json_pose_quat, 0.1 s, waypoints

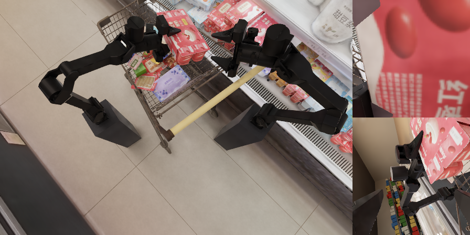R 160 -106 577, 35 90 -25, -32 -14 -94, 85. L 273 23 465, 39 -88 -26, 24 -18 96, 60. Camera -225 16 1149, 24 0 -97, 3 -100 1
{"right": {"position": [0.160, -0.106, 0.577], "rotation": [0.610, -0.753, 0.241, -0.039], "gripper": 0.085}, "left": {"position": [0.273, 0.023, 0.465], "rotation": [0.603, 0.763, 0.218, 0.080], "gripper": 0.060}}

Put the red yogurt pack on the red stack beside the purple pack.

{"right": {"position": [0.160, -0.107, 0.577], "rotation": [0.610, -0.755, 0.239, -0.038]}, "left": {"position": [0.243, 0.036, 0.524], "rotation": [0.696, 0.674, 0.247, 0.011], "gripper": 0.049}}
